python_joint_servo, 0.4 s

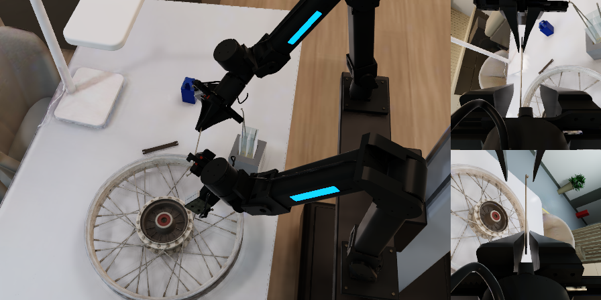R joints 19 103 49 25 -35 104, 398 -10 303, 48 78 -40, 65 -1 76, 2. L joints -10 89 41 14 35 -98, 373 86 316, 55 -67 -50, -67 1 -75, 36. Camera 246 607 1218, 8 -52 -85, -99 -15 0
right.servo_j([0.326, 1.794, 0.855, 0.431, -0.608, 1.810])
right.gripper.move(0.002)
left.servo_j([-0.169, 1.546, 0.710, 0.236, 0.617, -1.710])
left.gripper.move(0.036)

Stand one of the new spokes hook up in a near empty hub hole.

right.servo_j([0.326, 1.794, 0.855, 0.431, -0.608, 1.809])
right.gripper.move(0.000)
left.servo_j([-0.236, 1.682, 0.772, 0.336, 0.562, -1.755])
left.gripper.move(0.034)
